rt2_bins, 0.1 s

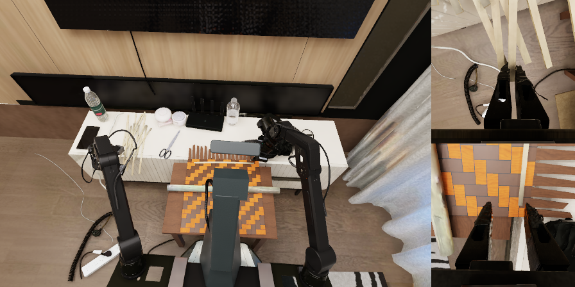R 420 -123 123, -2 38 -93, 100 5 0, 29. L 363 517 21, 33 -10 -94, -24 -97 1, 7. Camera -147 26 1049, 56 3 -83, 6 -100 1

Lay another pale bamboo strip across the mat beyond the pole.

0 128 128 128 128 128 128 177 128 127 134 128 128 128 255
